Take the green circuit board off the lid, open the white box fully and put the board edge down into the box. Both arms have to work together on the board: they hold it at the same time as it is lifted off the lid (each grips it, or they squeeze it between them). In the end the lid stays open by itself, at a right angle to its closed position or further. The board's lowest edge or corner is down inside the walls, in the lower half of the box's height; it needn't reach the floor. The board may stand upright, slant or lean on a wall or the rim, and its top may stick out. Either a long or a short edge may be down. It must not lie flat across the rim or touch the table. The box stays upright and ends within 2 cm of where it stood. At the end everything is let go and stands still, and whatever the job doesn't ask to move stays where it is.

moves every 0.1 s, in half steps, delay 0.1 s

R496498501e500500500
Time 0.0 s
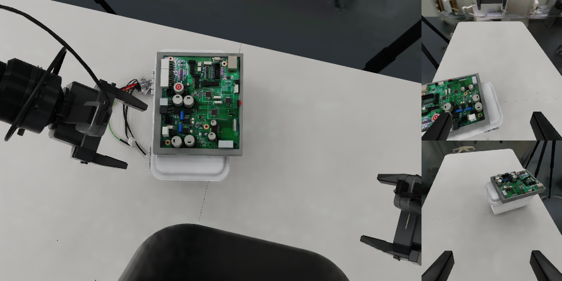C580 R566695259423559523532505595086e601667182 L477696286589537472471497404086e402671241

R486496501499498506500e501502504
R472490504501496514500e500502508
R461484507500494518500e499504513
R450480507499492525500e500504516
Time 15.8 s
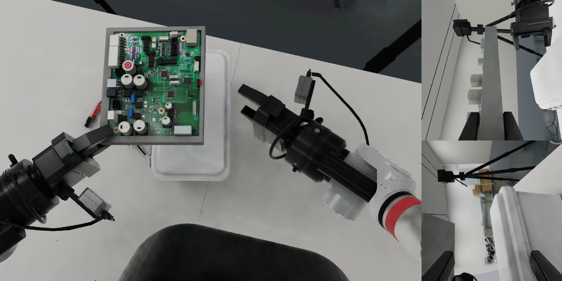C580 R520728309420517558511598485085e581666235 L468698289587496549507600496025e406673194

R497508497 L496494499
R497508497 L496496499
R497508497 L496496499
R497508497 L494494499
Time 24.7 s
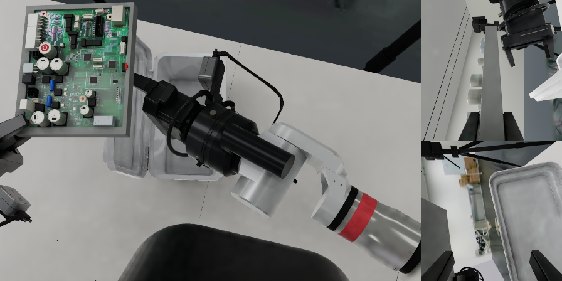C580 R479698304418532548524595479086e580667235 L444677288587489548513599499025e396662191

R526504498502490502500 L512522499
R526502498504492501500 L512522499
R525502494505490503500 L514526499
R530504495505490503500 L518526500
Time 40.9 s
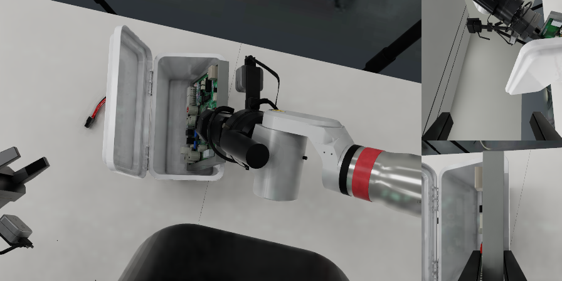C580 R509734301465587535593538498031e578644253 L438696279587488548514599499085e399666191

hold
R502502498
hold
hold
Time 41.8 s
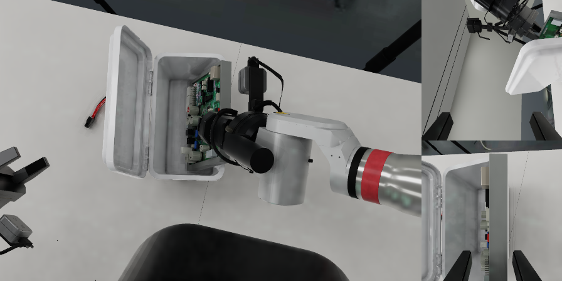C580 R511730299465587535593538498047e581641252 L438696279587488548514599499085e399666191

R507472494500500500513
R507472496500500500513
R505470497502500502508
R505470497
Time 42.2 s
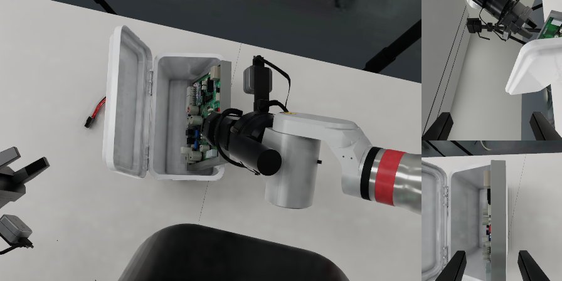C580 R513725298465587534593538498059e584638252 L438696279587488548514599499085e399666191

R505472497
R504482499
R500492500
R500498502
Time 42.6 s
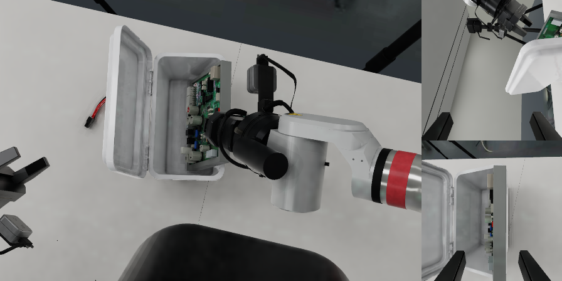C580 R513720297465587535592538498060e586635251 L438696279587488548514599499085e399666191

hold
hold
hold
hold
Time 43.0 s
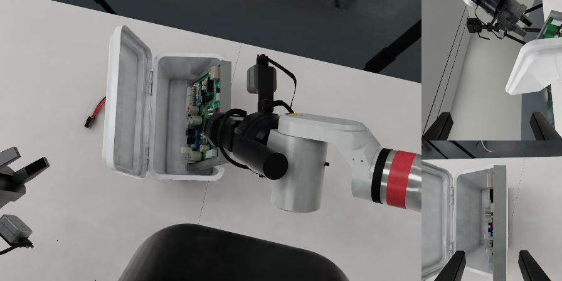C580 R513720297465587535592538498060e586635251 L438696279587488548514599499085e399666191

hold
hold
hold
hold
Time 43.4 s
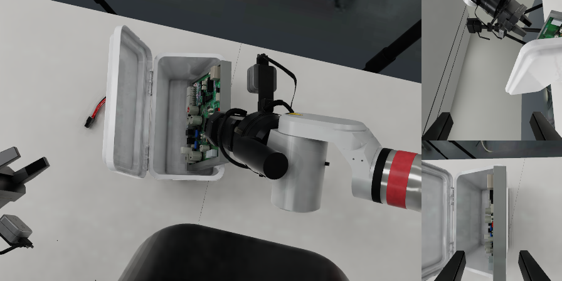C580 R513720297465587535592538498060e586635251 L438696279587488548514599499085e399666191

hold
hold
hold
hold
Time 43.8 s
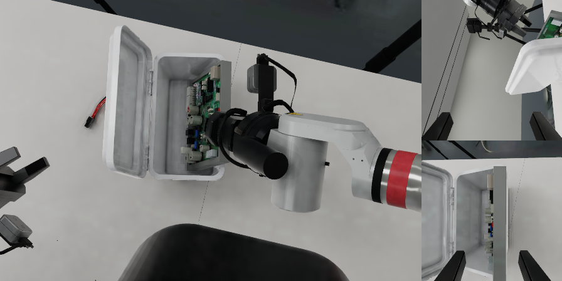C580 R514720297465587535592538498060e586635251 L438696279587488548514599499085e399666191

done
